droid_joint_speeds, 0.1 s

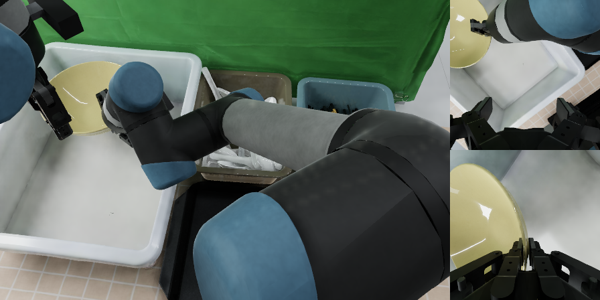R joints -141 -55 93 -161 -84 81, 495 306 125, 35 42 -84, -54 -64 -55, 7. L joints -203 -116 111 -85 -91 17, 334 303 351, 0 -2 -100, -64 -77 1, 85. Camera 4 -2 792, 57 8 -82, 14 -99 0

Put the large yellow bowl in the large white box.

[0.01, 0.09, 0.02, -0.12, -0.03, 0.02, 1.00, 0.00, 0.00, 0.00, 0.00, 0.00, 0.00, 0.00]
